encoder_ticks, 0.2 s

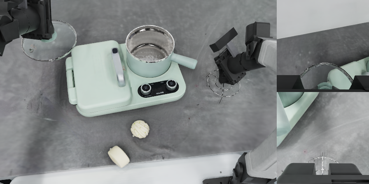R joints -13 94 58 -32 -24 -46, 336 -340 46, 43 32 -85, 61 -79 1, 1. L joints -14 90 82 -27 0 0, 431 191 240, 80 -21 -57, -25 -97 0, 27. Camera -116 7 760, 52 -7 -85, -12 -99 1
1897,3120,2707,1688,1774,1524,1,1883,3071,2982,1742,2050,2049,27

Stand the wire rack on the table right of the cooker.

1900,3137,2701,1690,1777,1520,0,1883,3071,2982,1742,2050,2049,0
